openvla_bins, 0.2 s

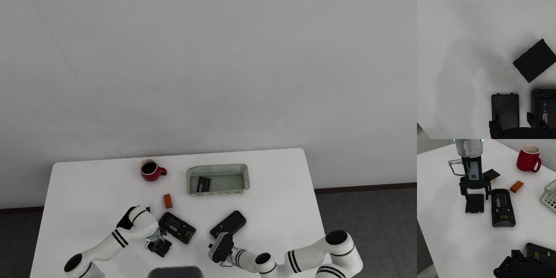R 12 412 1126, -49 12 86, 53 -74 41, 0. L -198 410 1185, 3 50 87, 52 -75 41, 61. Camera 1275, 0 -49 -87

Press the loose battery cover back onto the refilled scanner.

128 128 128 128 128 128 0 125 132 129 130 125 130 255
